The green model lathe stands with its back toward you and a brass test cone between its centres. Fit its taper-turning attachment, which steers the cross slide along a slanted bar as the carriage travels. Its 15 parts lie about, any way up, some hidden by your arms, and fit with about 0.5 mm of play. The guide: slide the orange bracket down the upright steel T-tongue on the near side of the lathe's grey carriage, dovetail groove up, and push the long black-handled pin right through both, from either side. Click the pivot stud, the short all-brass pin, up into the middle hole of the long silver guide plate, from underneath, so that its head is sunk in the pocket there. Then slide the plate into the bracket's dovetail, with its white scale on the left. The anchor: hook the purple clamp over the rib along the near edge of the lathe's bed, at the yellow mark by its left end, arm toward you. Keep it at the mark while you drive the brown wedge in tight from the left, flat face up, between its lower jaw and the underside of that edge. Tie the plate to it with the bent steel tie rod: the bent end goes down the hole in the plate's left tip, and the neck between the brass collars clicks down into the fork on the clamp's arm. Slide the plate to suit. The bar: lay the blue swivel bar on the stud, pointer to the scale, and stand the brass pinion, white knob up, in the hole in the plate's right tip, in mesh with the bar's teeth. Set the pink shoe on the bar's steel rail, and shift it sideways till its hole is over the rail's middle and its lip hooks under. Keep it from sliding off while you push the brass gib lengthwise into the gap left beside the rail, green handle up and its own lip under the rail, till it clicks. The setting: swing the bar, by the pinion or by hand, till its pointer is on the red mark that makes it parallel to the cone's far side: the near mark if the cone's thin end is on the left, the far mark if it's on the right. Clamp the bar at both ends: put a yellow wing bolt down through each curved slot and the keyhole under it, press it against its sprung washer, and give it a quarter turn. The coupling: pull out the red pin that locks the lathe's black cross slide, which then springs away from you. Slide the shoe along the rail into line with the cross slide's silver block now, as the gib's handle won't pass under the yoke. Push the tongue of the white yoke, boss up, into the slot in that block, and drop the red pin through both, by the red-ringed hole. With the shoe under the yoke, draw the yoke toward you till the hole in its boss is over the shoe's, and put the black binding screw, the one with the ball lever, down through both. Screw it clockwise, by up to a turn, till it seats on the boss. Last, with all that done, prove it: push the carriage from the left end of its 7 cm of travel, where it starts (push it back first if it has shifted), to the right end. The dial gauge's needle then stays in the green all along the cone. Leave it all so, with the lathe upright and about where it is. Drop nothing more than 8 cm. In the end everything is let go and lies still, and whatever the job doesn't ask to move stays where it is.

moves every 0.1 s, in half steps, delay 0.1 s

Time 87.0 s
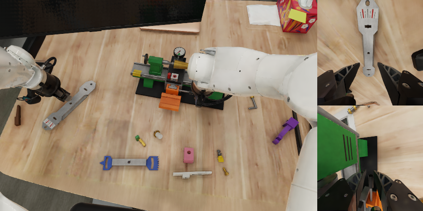C562 R539683360510595528476530408013e565570291 L412686360516596521420500561048e414564297

R504500498498500500494
hold
R504502500
R504500501
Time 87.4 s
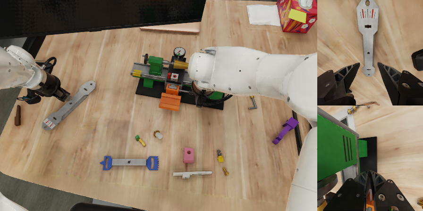C562 R539683360510596527476529407000e565570291 L412686360516596521420500561048e414564297

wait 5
R494500499
R488500499
R486500502
R484500502
R484500500
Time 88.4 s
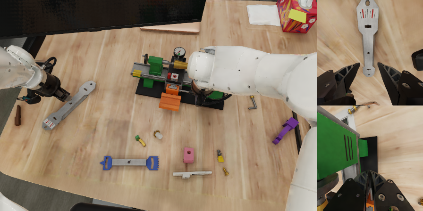C562 R539683360510596527476529407000e564570291 L412686360516596521420500561048e414564297

R480500500
R478500501
R478502501
R476502501
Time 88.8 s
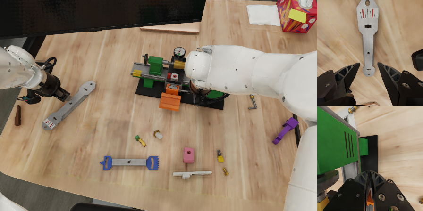C562 R537683361511596527475529408000e563570291 L412686360516596521420500561048e414564297

R500500500500500500500
hold
hold
hold
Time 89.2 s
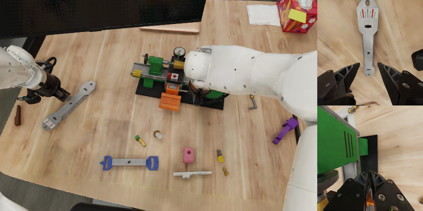C562 R537683361511596527475529408000e563571291 L412686360516596521420500561048e414564297

hold
R498498498
R496498497
R492498499
R490498501
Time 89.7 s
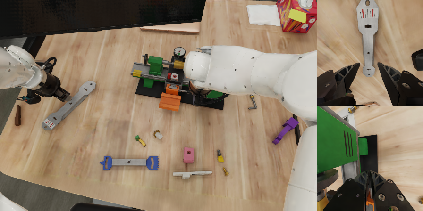C562 R537683360511596527476529408000e563570291 L412686360516596521420500561048e414564297

R488498501
R488502499
R490504499
R490504497
